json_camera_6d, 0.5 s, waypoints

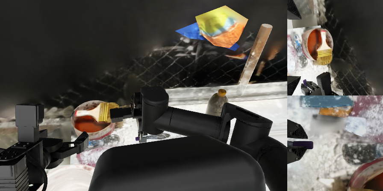R -9 177 883, -7 69 72, -17 -72 67, 18. L -220 107 607, 7 -18 98, 100 4 -7, 108. Camera 771, -4 -70 -71
{"right": {"position": [-0.009, 0.177, 0.883], "rotation": [-0.982, 0.079, -0.172, -0.175, -0.723, 0.668], "gripper": 0.018}, "left": {"position": [-0.220, 0.107, 0.607], "rotation": [0.030, -0.983, -0.182, 0.997, 0.043, -0.065], "gripper": 0.108}}

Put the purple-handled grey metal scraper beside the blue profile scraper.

{"right": {"position": [-0.012, 0.177, 0.885], "rotation": [-0.982, 0.079, -0.172, -0.175, -0.725, 0.667], "gripper": 0.050}, "left": {"position": [-0.220, 0.107, 0.607], "rotation": [0.030, -0.983, -0.182, 0.997, 0.043, -0.065], "gripper": 0.108}}
